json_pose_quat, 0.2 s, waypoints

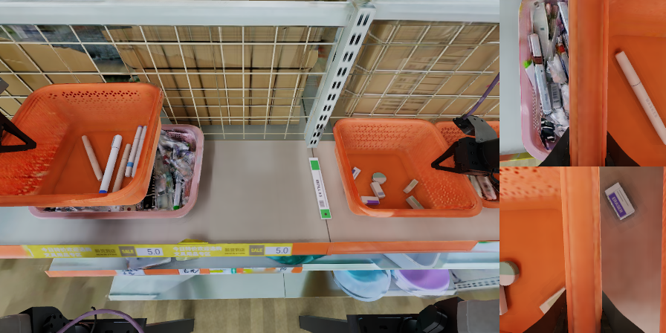R 328 -447 116, 34 21 -91, 0 -97 -23, 13. L 307 402 221, 36 -21 -91, 3 -97 23, 13. Camera 53 4 553, 53 -2 -85, -1 -100 1
{"right": {"position": [0.328, -0.447, 0.116], "rotation": [0.112, -0.978, 0.018, -0.173], "gripper": 0.013}, "left": {"position": [0.307, 0.402, 0.221], "rotation": [0.112, 0.977, 0.034, 0.179], "gripper": 0.013}}

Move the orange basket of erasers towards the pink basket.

{"right": {"position": [0.325, -0.407, 0.140], "rotation": [0.111, -0.977, 0.015, -0.181], "gripper": 0.000}, "left": {"gripper": 0.000}}
